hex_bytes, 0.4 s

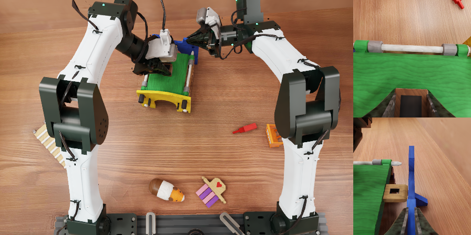R 17 653 473, -93 35 15, 16 -1 99, 8. L -51 655 378, 66 74 -10, -16 0 -99, 26. Camera 786, -4 94 33, 100 4 0

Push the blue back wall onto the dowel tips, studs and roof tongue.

8097D97FF800800800FFF800800800800800800FFF
